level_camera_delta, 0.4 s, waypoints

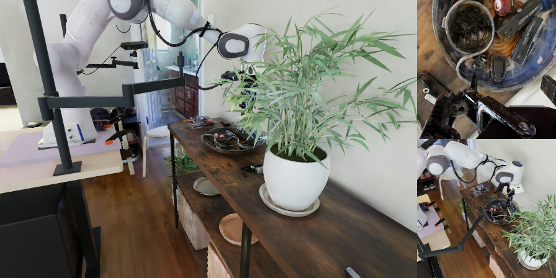R 163 268 988, -4 100 1, 46 1 89, 87. Camera 423, 0 36 93, 100 0 0

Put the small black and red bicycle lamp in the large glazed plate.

R497500500500501499501
